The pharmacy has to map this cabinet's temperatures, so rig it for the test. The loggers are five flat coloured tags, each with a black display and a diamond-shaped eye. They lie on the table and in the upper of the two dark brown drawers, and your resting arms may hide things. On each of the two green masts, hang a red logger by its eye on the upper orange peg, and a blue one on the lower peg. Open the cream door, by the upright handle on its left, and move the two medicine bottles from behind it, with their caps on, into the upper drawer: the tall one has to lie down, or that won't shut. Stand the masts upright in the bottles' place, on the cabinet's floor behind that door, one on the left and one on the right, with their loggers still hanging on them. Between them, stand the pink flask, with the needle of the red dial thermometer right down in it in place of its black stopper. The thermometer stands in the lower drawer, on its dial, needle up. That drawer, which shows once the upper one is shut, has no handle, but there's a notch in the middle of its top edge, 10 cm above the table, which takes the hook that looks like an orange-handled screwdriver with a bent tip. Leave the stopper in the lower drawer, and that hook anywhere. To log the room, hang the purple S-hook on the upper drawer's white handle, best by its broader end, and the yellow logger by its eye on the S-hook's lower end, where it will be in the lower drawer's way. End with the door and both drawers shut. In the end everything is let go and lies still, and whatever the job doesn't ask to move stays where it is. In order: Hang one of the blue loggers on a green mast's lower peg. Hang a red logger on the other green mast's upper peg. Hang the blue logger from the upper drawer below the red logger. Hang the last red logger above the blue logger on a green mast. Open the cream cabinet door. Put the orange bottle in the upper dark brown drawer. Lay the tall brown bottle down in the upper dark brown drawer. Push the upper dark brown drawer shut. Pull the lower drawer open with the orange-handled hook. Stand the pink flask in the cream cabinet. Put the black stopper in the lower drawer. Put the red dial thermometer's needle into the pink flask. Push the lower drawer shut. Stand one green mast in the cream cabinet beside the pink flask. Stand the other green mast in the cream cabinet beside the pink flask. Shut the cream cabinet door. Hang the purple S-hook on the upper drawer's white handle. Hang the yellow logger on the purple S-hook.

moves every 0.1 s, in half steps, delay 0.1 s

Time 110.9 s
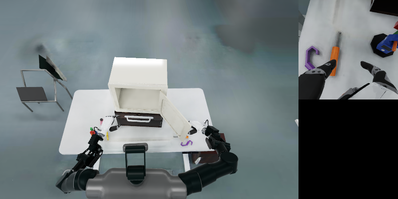C555 R574802389446584495484496599043e605725309 L453774395572551546488444582046e391761290

R502520462494486494500e502502492
R503514474496490494500e502500494
R501508484498494496500e500500496
R500504492e500500498
R500502496
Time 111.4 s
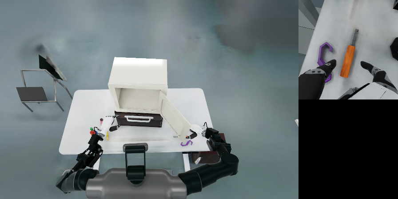C555 R574806382451586487474500597043e605725308 L453774395572551546488444582046e391761290

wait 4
R500512498500500500496
R498522498
R494528496
R492530496
R492532498
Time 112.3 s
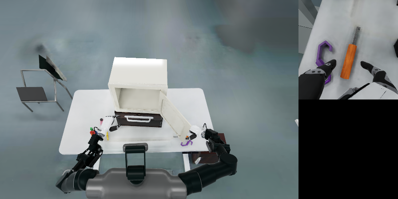C555 R574810381451586488474499597043e605727308 L453774395572551546488444582046e391761290

R492528498
R492524498
R492524498
R494518498
R496508498498498502461
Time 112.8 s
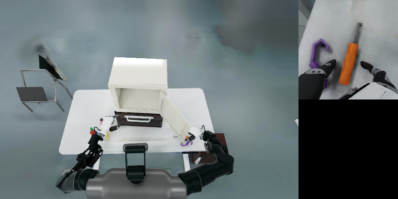C555 R573816381451586488474499597043e603731310 L453774395572551546488444582046e391761290

R500502498500498500461
R500502500500500500486
R498500500500500500486
R500500500500500500486
R500490500
R500482500
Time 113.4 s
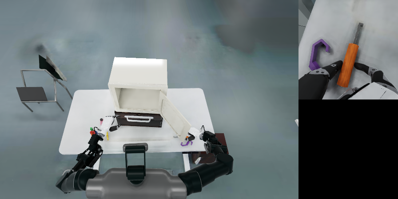C555 R572816380451586487474500596019e603731310 L453774395572551546488444582046e391761290

R500464502
R500450506
R502454506
R504466504
R502480504
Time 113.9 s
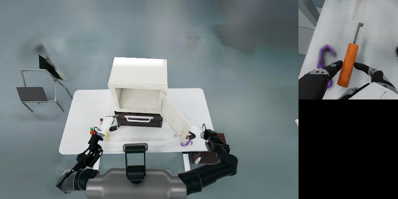C555 R572808380451586486473500596019e605726308 L453774395572551546488444582046e391761290

R502490506
R500496504
R500496504
R500496504
R500496504
R500496504
R500496504
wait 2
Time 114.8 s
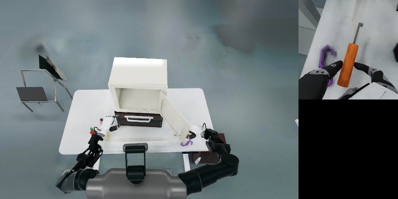C555 R572807380451586487474500596019e605726307 L453774395572551546488444582046e391761290

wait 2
R482500505502502504490e498506502
R435502516505508518490e494524504
R371502523506516536490e486548505
R323500520501526554490e476570501
R303490511490538568490e466588494
R306482495476550577490e459598482
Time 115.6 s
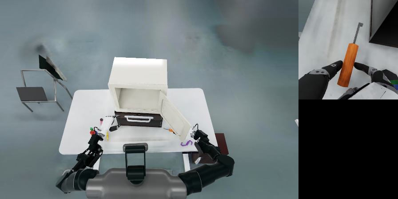C555 R546803389427568502494490599019e602735307 L453774395572551546488444582046e391761290

R323480476457556582490e450600469
R346484459441554583490e442598459
R367488443431548580490e439590451
R384488429428540574490e439576447
R402486426432528564490e445560449
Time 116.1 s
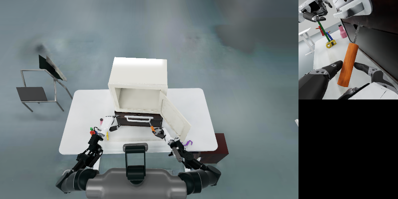C555 R509796384406514531534545583019e590757299 L453774395572551546488444582046e391761290

R423484438447516551490e454542457
R452488457468508532490e471526472
R479494481487502513490e487510485
R494498494
R496500498
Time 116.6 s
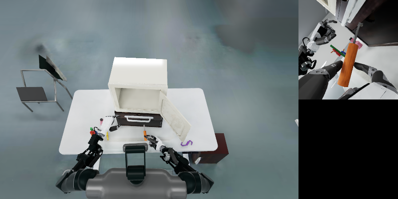C555 R497793374408496540523577559019e582765292 L453774395572551546488444582046e391761290

R496500496
R496500496
R498500496
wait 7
R494502506494502504490e494504506
R481504519481504517490e479510517
R464498532468506530490e464514532
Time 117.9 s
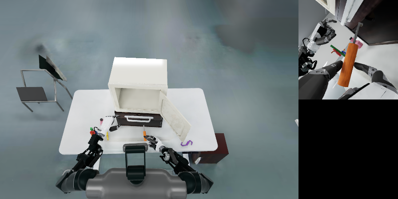C555 R496794374409495541521581555019e581766293 L453774395572551546488444582046e391761290

R448488535462504538490e456516540
R444476531466502538490e456512540
R457476520478500529490e468508528
R479486511491500512490e485502513
R494496506
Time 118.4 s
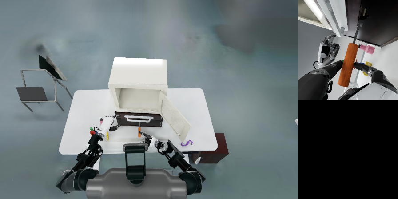C555 R486791380413483546497595531019e573769299 L453774395572551546488444582046e391761290

R500498504
R500498502
hold
R502498504
R502498506502504500490
R502498508
R500500506e511492515
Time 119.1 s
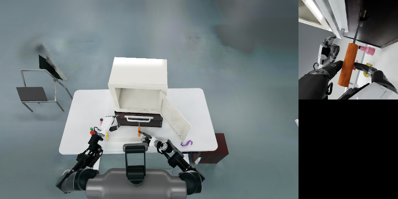C555 R485791381414482547498595531019e572769300 L453774395572551546488444582046e391761290

R502500508e513488519
R507500512
R503498510
R502498508
R502500508
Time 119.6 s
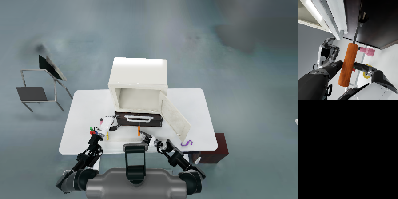C555 R485791382414482547498595531019e573768302 L453774395572551546488444582046e391761290

R502500508
R499498510e509490517
R499498510e509490519
R505498512
R503498510
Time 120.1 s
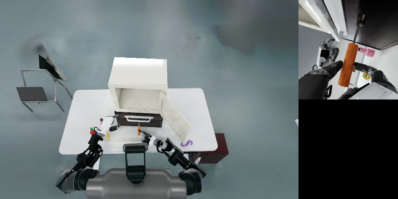C555 R485791383414482547497595531019e574766305 L453774395572551546488444582046e391761290

R502498508
R502498508
R502498508
R502498508
R500498508
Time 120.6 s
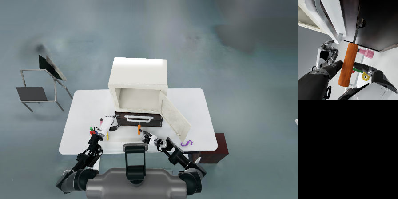C555 R486791385414483547498595531019e574766306 L453774395572551546488444582046e391761290

R500498508
R500500506e505492512
R500502504e505492510
R504504506
R502504504
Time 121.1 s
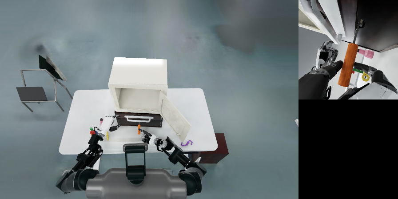C555 R486792386414482547497595531019e574765307 L453774395572551546488444582046e391761290

R502504502
R500504502
R500506502
R500506500
R500506500
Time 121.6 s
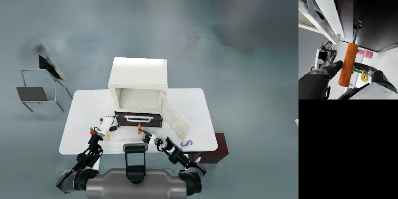C555 R486793386414482547498595531019e574765307 L453774395572551546488444582046e391761290

R500508500
R500504504
R500502506
R502500506
R500500506
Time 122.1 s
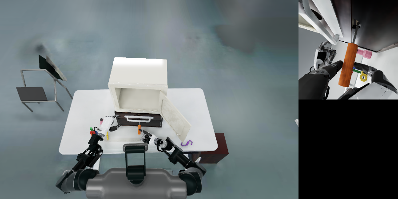C555 R486794386414482548498595531019e574765307 L453774395572551546488444582046e391761290

R502500508
R502498508e505492512
R500498508e505492512
R503498510
R503498510
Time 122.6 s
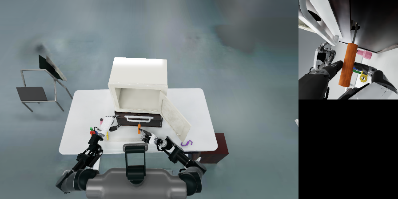C555 R486794387414482547497595531019e574764309 L453774395572551546488444582046e391761290

R502500508
R502500508
R500498508
R500496508
R500496508
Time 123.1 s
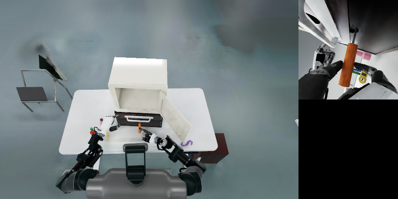C555 R486794389414483547498595531019e574764310 L453774395572551546488444582046e391761290

R500498508
R500498504
R500496502
R500496502
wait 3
R500500502
R500502502
R500506498
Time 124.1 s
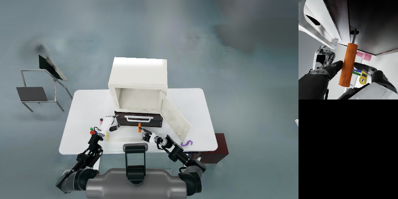C555 R486793390414482548498595531019e574764310 L453774395572551546488444582046e391761290

R500508496
R498510492
R499512490
R499510482
R497506474
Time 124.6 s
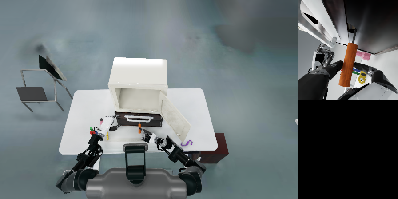C555 R486795388414482548498595531019e574764309 L453774395572551546488444582046e391761290

R500506470
R500506466
R500506466
R498506466
R498506468
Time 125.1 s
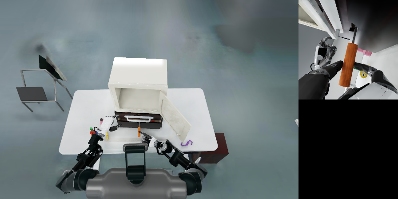C555 R485795381414482548497595532019e576765305 L453774395572551546488444582046e391761290

R500506466
R500506472
R500506472
R500504470
R500504466
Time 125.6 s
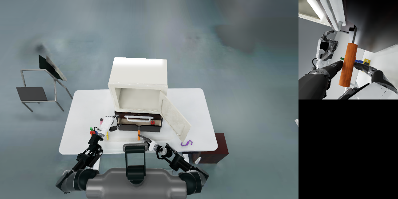C555 R485795375414482548497595532019e577766300 L453774395572551546488444582046e391761290

R500504472
R500504472
R500504470e511496489
R500506468e511496487
R501504474
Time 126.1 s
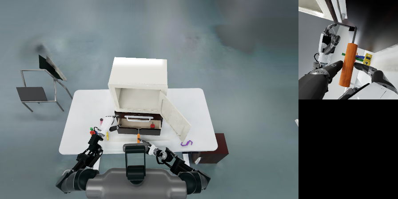C555 R485795368414482548497595532019e579766296 L453774395572551546488444582046e391761290

R499504474
R500504470
R498504468
R499504476
R499504478
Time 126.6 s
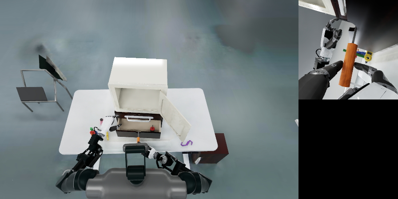C555 R485795362414482548497595532019e580766292 L453774395572551546488444582046e391761290

R499504478
R499504480
R501504484
R501502486
R500496492
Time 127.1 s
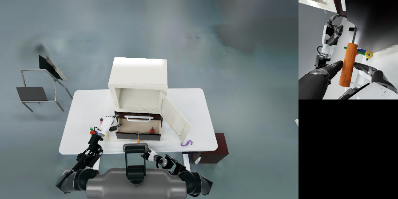C555 R484795358414482548497595532019e581766290 L453774395572551546488444582046e391761290

R500490498
R500476502
R500462502
R500464502
R498472500
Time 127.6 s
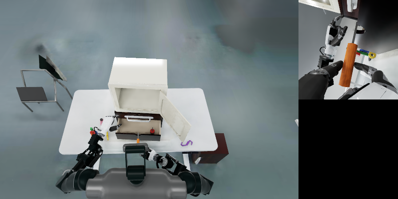C555 R484790358414482548498595531019e582766290 L453774395572551546488444582046e391761290

R500486500
R500494500
hold
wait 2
R504500502502498500490e506496502
R514498505510494495490e520486507
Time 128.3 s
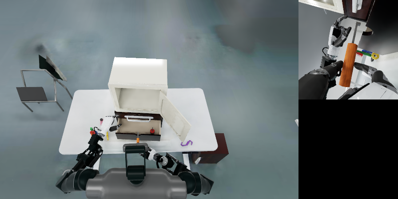C555 R484787358414482547497595531019e583764291 L453774395572551546488444582046e391761290

R530496508523488487490e539470514
R544496506533480482490e557452519
R558496505537474478490e567434522
R572498502542468472490e573418522
R582498495542464468490e571402518
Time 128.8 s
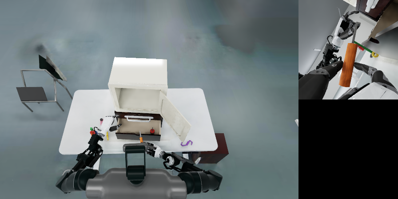C555 R493785358405483526500584554019e594754295 L453774395572551546488444582046e391761290

R593502485538462464490e565392512
R599504477532460462490e556386503
R608506472526460461490e546384495
R610506470520464461490e535390486
R606502470514470465490e523400481
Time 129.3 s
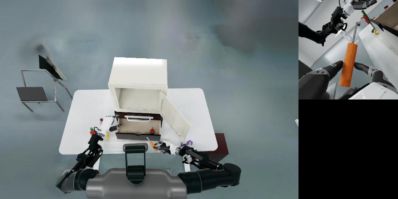C555 R514785350401509488496566575019e608729296 L453774395572551546488444582046e391761290

R592500471508478470490e513418479
R575500480505484476490e507438480
R547500487501492486490e503464488
R522500497500498494490e500484494
R506502500
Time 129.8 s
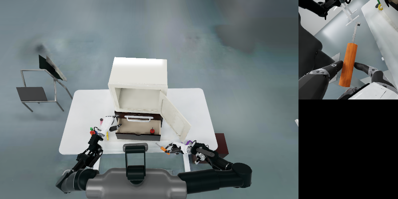C555 R532785344408528473496562578018e611713293 L453774395572551546488444582046e391761290

hold
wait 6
R513514513502502494490e500504502
R547546555509512476490e497514512
R592582607518524457490e495530526
R632596646525534445490e490542539
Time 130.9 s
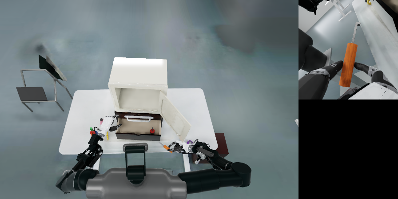C555 R540792352411542480509558581018e610715294 L453774395572551546488444582046e391761290

R661590667530542438490e485548549
R673564670532544436490e479548555
R666530657533544442490e475544557
R645502632531540450490e473538551
R607486600524530461490e476528543
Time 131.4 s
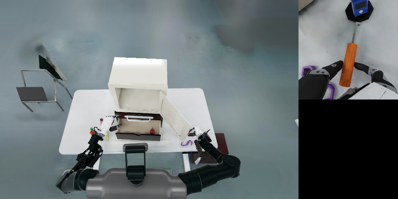C555 R584810391450583525563515576018e606725306 L453774395572551546488444582046e391761290

R559486559515518479490e484516527
R519492525506506492490e493506512
R502498506
hold
hold
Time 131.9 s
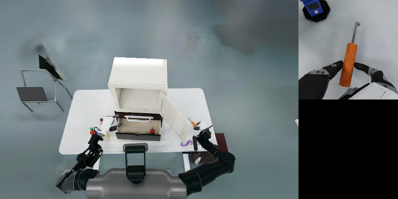C555 R596808402465586538572499569018e603728311 L453774395572551546488444582046e391761290

hold
R498504500502502500490
R496508502
R496520498
R498526498500502502490
R498530498
R498530498
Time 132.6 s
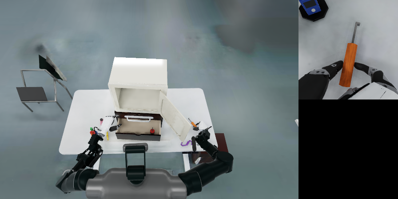C555 R595811403466585539573498568018e602731312 L453774395572551546488444582046e391761290

R498524498
R498518496
R498510496500500500526
R500504498500500500526
R500502498500500500516
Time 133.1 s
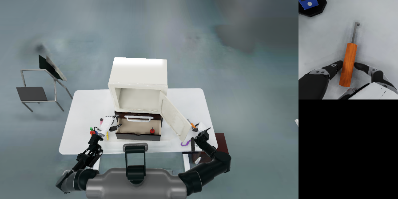C555 R595815403465585539573498568026e601733312 L453774395572551546488444582046e391761290

R500502498500500500505
hold
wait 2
R500490498
R502480496
R508460494
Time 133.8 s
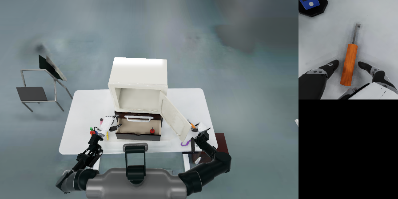C555 R595814402465585539573498568034e601732312 L453774395572551546488444582046e391761290

R512444495
R512448499
R510460499
R504478500
R504490502
